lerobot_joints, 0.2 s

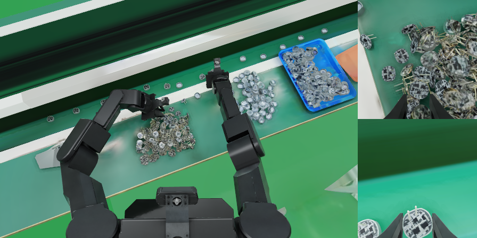R joints -50 5 30 -26 -27 -1 20, 710 -172 17, 79 10 -61, 14 -99 1, 28. L joints 50 -23 -53 61 42 -64 -45, 486 63 76, -1 -60 -80, -100 2 -1, 22. Camera 27 -2 1226, 35 0 -94, -2 -100 0
{"right_j1.pos": -49.9, "right_j2.pos": 5.0, "right_j3.pos": 30.4, "right_j4.pos": -25.5, "right_j5.pos": -26.7, "right_j6.pos": -0.6, "right_j7.pos": 19.7, "right_grip.pos": 28, "left_j1.pos": 50.1, "left_j2.pos": -22.7, "left_j3.pos": -52.6, "left_j4.pos": 60.8, "left_j5.pos": 41.9, "left_j6.pos": -63.8, "left_j7.pos": -45.2, "left_grip.pos": 22}

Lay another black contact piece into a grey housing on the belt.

{"right_j1.pos": -50.5, "right_j2.pos": 4.6, "right_j3.pos": 30.5, "right_j4.pos": -23.8, "right_j5.pos": -26.8, "right_j6.pos": 0.1, "right_j7.pos": 18.9, "right_grip.pos": 23, "left_j1.pos": 49.6, "left_j2.pos": -21.8, "left_j3.pos": -52.6, "left_j4.pos": 59.5, "left_j5.pos": 40.5, "left_j6.pos": -63.5, "left_j7.pos": -44.1, "left_grip.pos": 23}
